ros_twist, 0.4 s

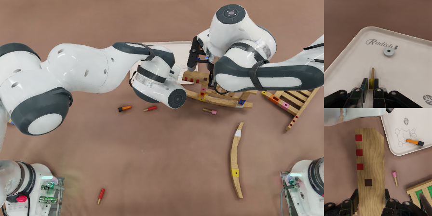R 341 -167 181, -2 -4 -100, 97 -25 -1, 43. L 461 69 26, 65 28 -70, 39 -92 0, 11. Camera -82 7 1034, 35 2 -94, -1 -100 -2

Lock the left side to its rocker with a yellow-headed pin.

right_twist: {linear: {x: 0.000, y: 0.000, z: 0.000}, angular: {x: 0.00, y: 0.00, z: 0.00}}
right_gripper: {position: 0.003}
left_twist: {linear: {x: 0.019, y: 0.054, z: 0.078}, angular: {x: 0.03, y: 0.03, z: -0.06}}
left_gripper: {position: 0.000}
